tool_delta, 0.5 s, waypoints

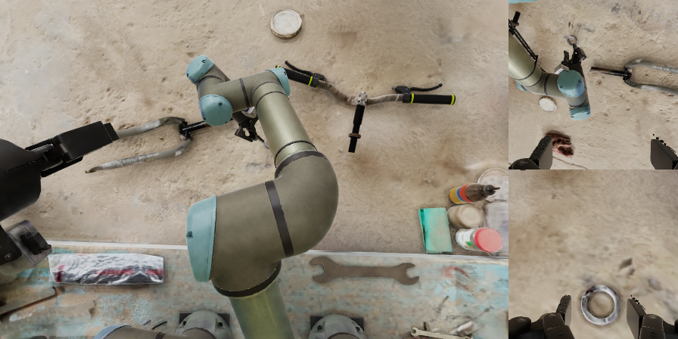R -17 962 296, 53 79 -32, -51 0 -86, 54. L -247 388 107, 12 86 49, -92 29 -28, 88. Camera 1027, -5 98 18, 100 5 0

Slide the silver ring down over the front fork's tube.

R500500500500500500501 L416523719499530433500
